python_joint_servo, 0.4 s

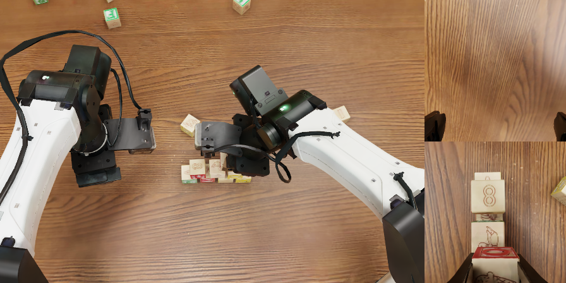R joints 32 100 67 -43 -22 -54, 276 -6 85, 1 44 -90, 100 -2 0, 29. L joints -8 91 72 -72 -1 70, 271 213 133, -1 1 -100, -98 -18 0, 78. Camera 28 30 890, 33 -1 -94, -3 -100 0
right.servo_j([0.551, 1.752, 1.169, -0.744, -0.383, -0.940])
right.gripper.move(0.029)
left.servo_j([-0.146, 1.588, 1.263, -1.255, -0.016, 1.229])
left.gripper.move(0.078)

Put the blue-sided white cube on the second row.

right.servo_j([0.559, 1.737, 1.146, -0.734, -0.404, -0.944])
right.gripper.move(0.018)
left.servo_j([-0.146, 1.587, 1.261, -1.256, -0.007, 1.230])
